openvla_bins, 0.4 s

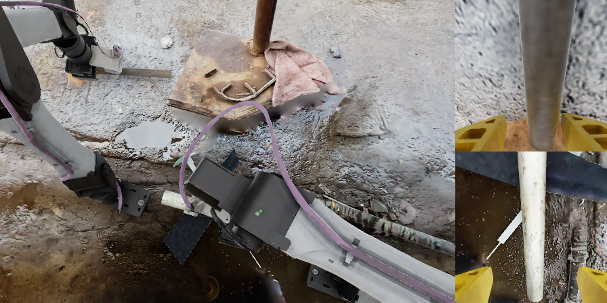R 25 126 542, -9 26 96, 27 -92 27, 64. L -393 -246 780, -17 5 98, -6 100 -6, 42. Camera 708, -1 -28 -96

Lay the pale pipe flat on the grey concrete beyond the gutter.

125 140 165 129 126 127 172 132 127 106 128 129 127 116
